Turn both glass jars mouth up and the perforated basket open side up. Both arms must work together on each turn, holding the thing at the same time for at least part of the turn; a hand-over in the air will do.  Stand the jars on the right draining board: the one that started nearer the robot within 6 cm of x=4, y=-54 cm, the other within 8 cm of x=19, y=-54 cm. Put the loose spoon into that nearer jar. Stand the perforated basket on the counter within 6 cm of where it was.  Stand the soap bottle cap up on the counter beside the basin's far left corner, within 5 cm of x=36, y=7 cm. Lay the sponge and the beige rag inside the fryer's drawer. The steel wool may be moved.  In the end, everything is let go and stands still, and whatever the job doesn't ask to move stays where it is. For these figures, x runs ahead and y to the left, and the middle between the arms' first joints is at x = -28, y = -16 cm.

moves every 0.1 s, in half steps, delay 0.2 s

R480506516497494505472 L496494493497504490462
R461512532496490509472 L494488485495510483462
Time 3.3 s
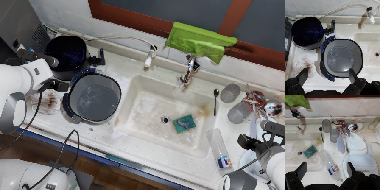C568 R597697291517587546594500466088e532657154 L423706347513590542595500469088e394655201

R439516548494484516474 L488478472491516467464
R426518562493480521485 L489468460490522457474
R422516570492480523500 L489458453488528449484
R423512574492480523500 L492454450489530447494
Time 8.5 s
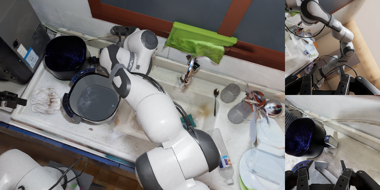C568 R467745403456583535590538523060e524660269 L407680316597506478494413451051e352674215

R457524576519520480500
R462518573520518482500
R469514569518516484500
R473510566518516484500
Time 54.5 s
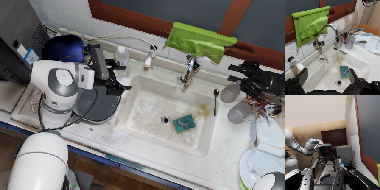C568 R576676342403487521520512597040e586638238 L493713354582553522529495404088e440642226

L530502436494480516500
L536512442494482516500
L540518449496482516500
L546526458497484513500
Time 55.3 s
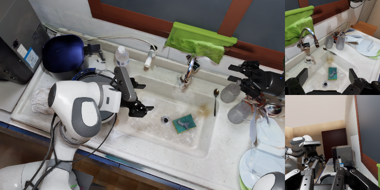C568 R576676342403487521520512597040e586638238 L513707331578559522532494405088e435659201

L567548496500492506500
L569552501501494504500
L571558507501496504500
L571564517501496502500
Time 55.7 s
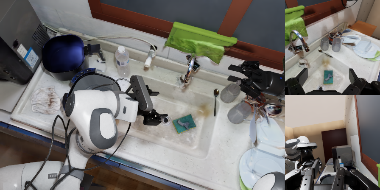C568 R576676342403487521520512597040e586638238 L525710325578559522531495405088e435662199

L572568526501498502500
L571570532502500501500
L572572534502502501500
L572572534504502501500
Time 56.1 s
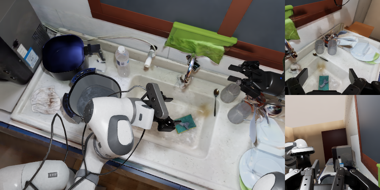C568 R576676342403487521520512597040e586638238 L538715322579557520528495404088e440662201

L572572534504502499500
L572572534504502499500
L571574532504502499500
L571574532504502501500
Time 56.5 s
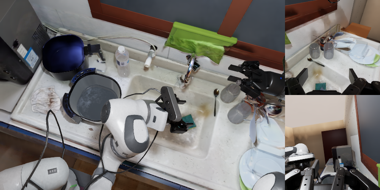C568 R576676342403487521520512597040e586638238 L551722322582554517522497403088e448662205

L571574532504502501500
L572576534504502501500
L572576536504500499500
L571580538504500501500
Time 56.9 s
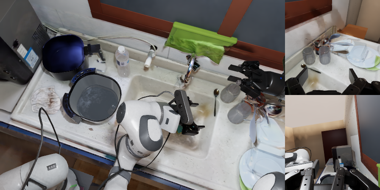C568 R576676342403487521520512597040e586638238 L564728321585551513516498401088e457665210

L568584543504500501500
L565590548505498503500
L563596553504498505500
L560600560504496507500
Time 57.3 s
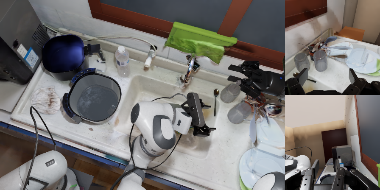C568 R576676342403487521520512597040e586638238 L577734321587548510512499401088e465668215

L558604565502496508500
L555606570502494508500
L554610574502492508500
L553612577500492506500
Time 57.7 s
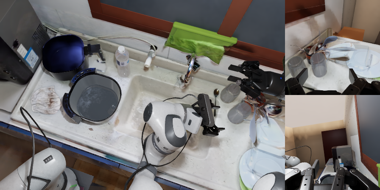C568 R576676342403487521520512597040e586638238 L589742323588547508509501400088e473676221

L549612578500490508500
L530594570500490508500
L523588568498488509500
L520582565498486507500
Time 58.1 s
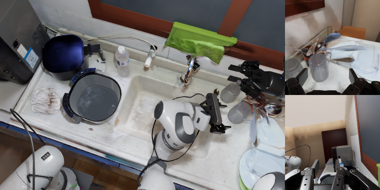C568 R576676342403487521520512597040e586638238 L599751327588546507507502400088e481685227

L517578562496486507500
L510576559495486505500e526538549
L504572559495486505500e524532549
L500566558495486505500
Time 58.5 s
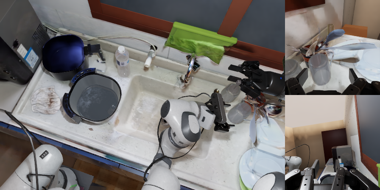C568 R576676342403487521520512597040e586638238 L604757330588547508507503400088e484691231

L497560557495488505500
L495558555495488505500
L494558554495488505500
L492560554495488505500
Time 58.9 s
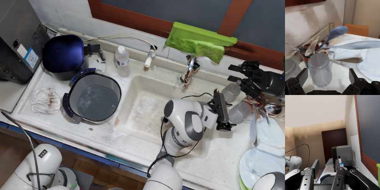C568 R576676342403487521520512597040e586638238 L608760332588547508507503400088e486693235

L492560552495486505500
L487556551495486505500
L482552549495486505500e511512530
L480548547495486505500e509508526
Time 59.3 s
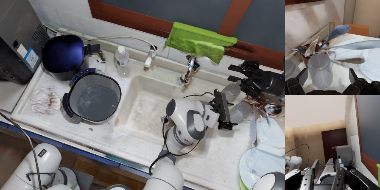C568 R576676342403487521520512597040e586638238 L610762333588547507507503400088e487695237

L478544546495486505500
L478542546495488505500
L475542544495488505500
L480536539495490505500
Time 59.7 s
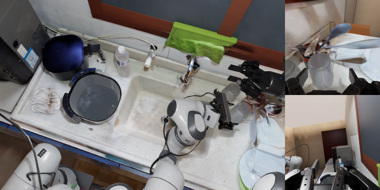C568 R576676342403487521520512597040e586638238 L610763334588547509508503400088e488696238

L486524525497494503500
L494510510
hold
L500500494
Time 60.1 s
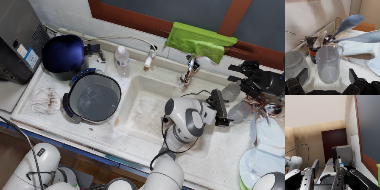C568 R576676342403487521520512597040e586638238 L608768339587548512513501401088e488696241

L500500494
L496502495
L497502497
L495502497
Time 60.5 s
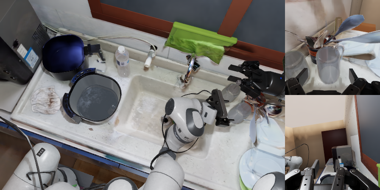C568 R576676342403487521520512597040e586638238 L608768339587548512513501401088e489696241

L496500499
L496500499
L496500501
L496500501
R504516484494498508500 L518502505500490500500
R509530466487498514500 L540504510500482500500
R514548446481498522500 L567516510500480500500
R522556430478496527500 L589530513500484500500
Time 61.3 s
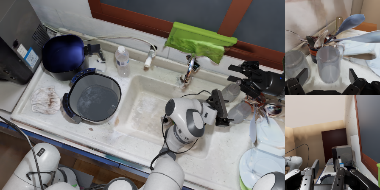C568 R576677342403486521519513597040e587639238 L608768340586549514515501401088e489697241

R525560418477496529500 L593544520500492500500
R524560414477494529500 L592554530
R522560415477494529500 L579552536
R518558416477494527500 L569546532e512560601
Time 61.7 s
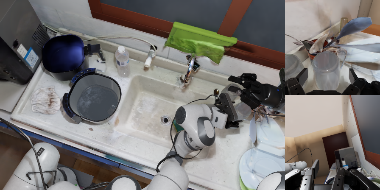C568 R579685335405477523517525595040e590640238 L618770339584549521523501403088e490703244

R516556417477496527500 L552530521e508534581
R516554415478498527500 L538514510
R516554415478500527500 L526500505
R516554415480502526500 L519496503
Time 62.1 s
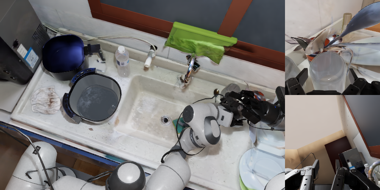C568 R582695325409467525512538592040e595642237 L625777343584550522524502403088e492710254

R516552415482504526500 L515498502
R516552415482508524500 L509500504
R516552415486510523500 L505502505499500498460e500490523
R514552415488514522500 L504504505500500500460e502488520
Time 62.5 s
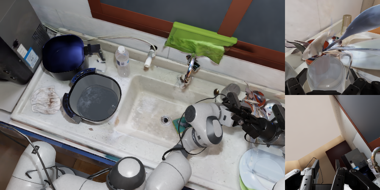C568 R585704315414460532509549587040e599645235 L627776343584549521524501403088e492711257

R512552416489516520500 L502502501500500500460
R510552416491520519500 L501492498501502498460
R510552416490522517500 L484474486501502498460
R508554419492524517500 L466458476502504499460
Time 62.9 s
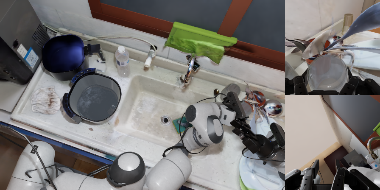C568 R588713305421455542510557581040e603647233 L628777344584549522524501403074e492711260

R509556421492526515500 L452454455499506498460
R507560421491526513500 L441452431498508499490
R505558428491524513500 L424454430493508498490
R504554432493522510500 L406456439489506499490
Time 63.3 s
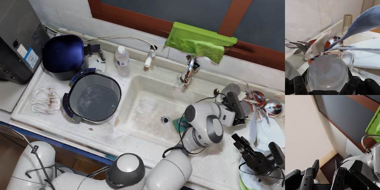C568 R591722295431451554514563576040e608650229 L626775343584549522524503403074e492707257

R499534452496516507500 L391456458487504499490
R493518469499508502500 L382452473485502498490
R489506482 L379450484485500498490
R484500488 L378448486485500498490
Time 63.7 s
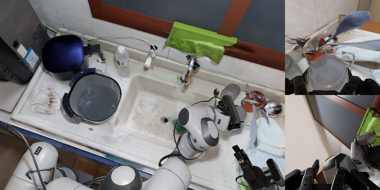C568 R593729287441449563518568571040e613654225 L617771337584551520522501403074e490696248

R485498490 L381444482482500497490e454396446
R485498490 L383442475482500497490e449398450
R487496491 L385434466478500494490
R490496494 L389428459474498491490
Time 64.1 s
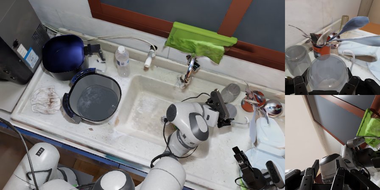C568 R593730286442449564518568571040e614654225 L604766338583552519524496403074e486684243

R493496496 L408438459476500490490
R495496497 L416430453471498487490
R498496499 L421424447469498486490
R500496500 L422418445467498484490
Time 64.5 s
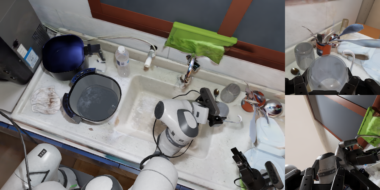C568 R591730285441449563518567572040e614654225 L593758337584552517526489404074e480673239

L428410437462498482490e415392484
L431406432459498478490e407394489
L434408429458496476490
L444436441466498483490
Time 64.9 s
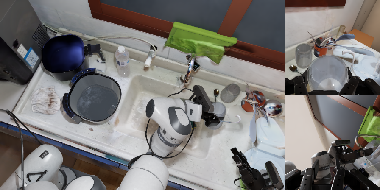C568 R591730285441450563519567572040e613653225 L587747332586549513528477407074e473662237

L451438437466498483490
L455436436464498481490
L456426433461498478490
L456418431458496476490
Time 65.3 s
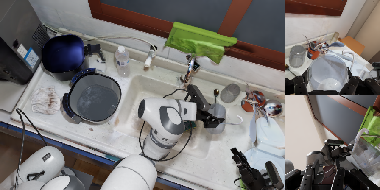C568 R591730285440450563519567571040e613653225 L583735326590543510528463411074e463652237

L455418429456496477490
L454422432456496477490e392426528
L454430434457494479490e396434529
L459444441460494482490
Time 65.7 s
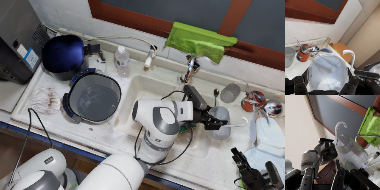C568 R591730285441450563519567571040e613653224 L581721319594535506524448418074e453643238

L462460446462494484490
L467472455467494486490
L469484465472496489490
L473492470476496490490
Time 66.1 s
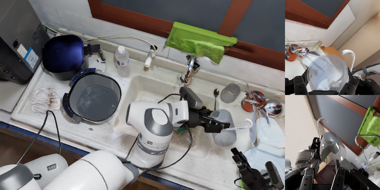C568 R591730285441450563519567571040e613653224 L578709312596527503520436426074e441637240

L475496476479496491490
L477498477479496493490
L478500479481496493490
L478500481481496493490
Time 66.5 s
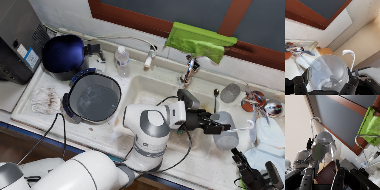C568 R591730285441450563519568571040e613653224 L577704308597524502518430431074e437635240

L478500481484496494490
L478500481484496494490
L479504485486496496490
L480508487488498495490
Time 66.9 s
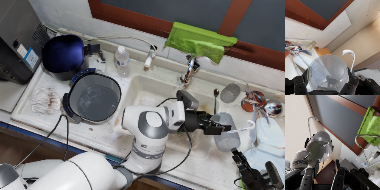C568 R591730285441450563519568571040e613653224 L577702307598522502517426435074e435634239

L479512491491498496490
L479514491491498496490
L481514491491498496490
L481514491491498496490
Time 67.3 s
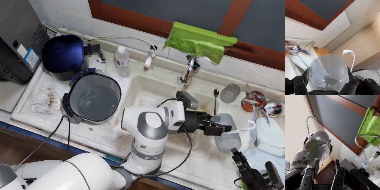C568 R591730285441450563519568571040e613653224 L577701306598521501517425436074e434634239

L485512490493498498490
L490506493
L495500495
hold
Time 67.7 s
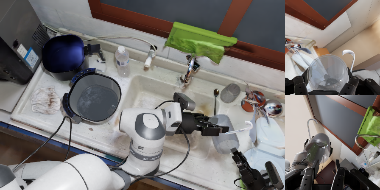C568 R591730285441450563519568571040e613653224 L575703306598521502517423439074e433634238

hold
hold
hold
hold
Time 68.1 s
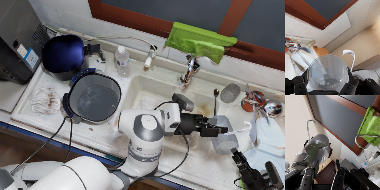C568 R591730285441450563519568571040e613653224 L574703305598520502517423439074e433634237

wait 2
R488486516
R475474530
R460460544500498500500
R446452552
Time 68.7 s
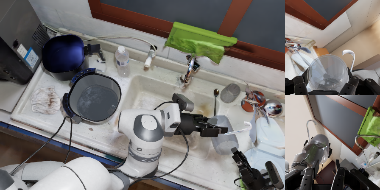C568 R591729286441450563519567572040e613653225 L574703305598520502517423439074e433634237

R438448553
R435448549495496497500
R441456541495498495500
R449464533493500496500
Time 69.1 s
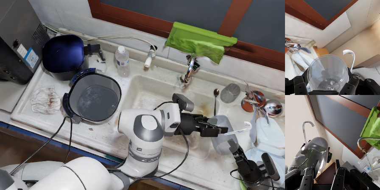C568 R586724294442447561517566573040e610651227 L574703305598520502517423439074e433634237

R462478519493500496500
R474488509493500496500
R482494503493502496500
R486498502493502498500
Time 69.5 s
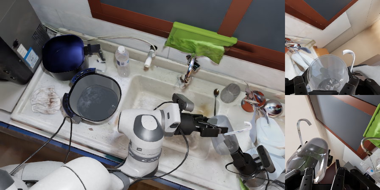C568 R581719298441447560517565574040e604646229 L574703305598520502517423439074e433634237

R488498501493502498460
R488498501493500498460
R488498501495500497463
R492496500497500497474
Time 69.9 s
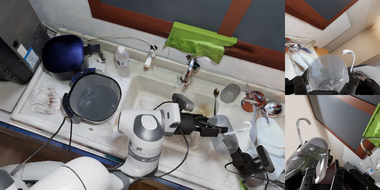C568 R580719299441448561517566573032e603645229 L574703305598520502517423439074e433634237

R494498502498500499484
R499502502498500499493 L502500493
R500502500500500500494 L504500493
R498502501501498502494 L504500493
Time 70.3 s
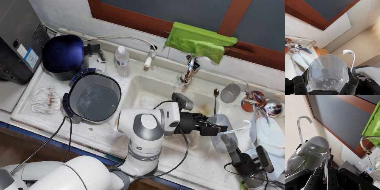C568 R579718299440450563519567572007e601644228 L574703306598520503518423439074e433634237

L502500493
L502500493
L502500493
L502500493
L502500493
L502500493
L502500493502502499514
L502500493502502499514
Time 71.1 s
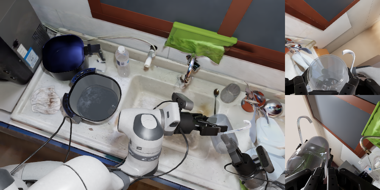C568 R579718299440450563519567571007e600643228 L574703306598520503518422439074e433634237

L502500493500502500514
L499500498500500500508
R506498498 L470498504
R508498498 L445492505
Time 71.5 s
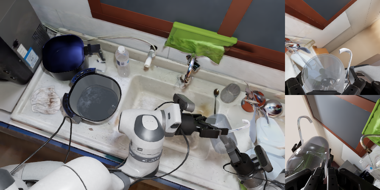C568 R578719299440450562517568571007e601644229 L575703305598520502517423438088e433634237

R513506496492502494494 L418488504
R519514493481502491494 L397486504
R525528487465500487494 L394490507509496510500
R528534480452498484494 L396492506517494518500
